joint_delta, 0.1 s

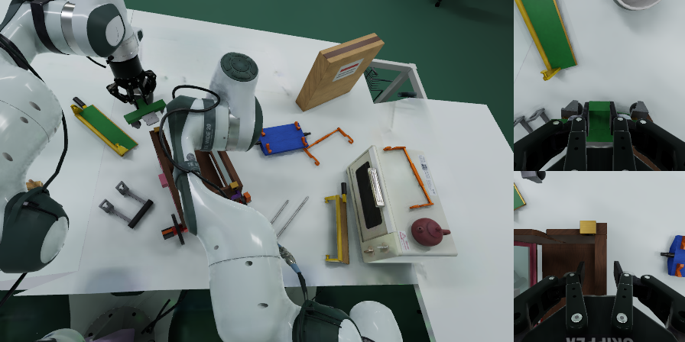R joints -90 -54 95 -90 59 106 -20, 594 7 197, 22 11 -97, 41 -91 -1, 43. L joints -21 37 10 -62 -14 91 -44, 680 227 190, -14 -11 -98, 60 -80 0, 25. Camera 150 11 868, 43 -18 -89, -2 -98 19

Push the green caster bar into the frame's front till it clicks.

R483485517508512518497501 L501504500506499498499475
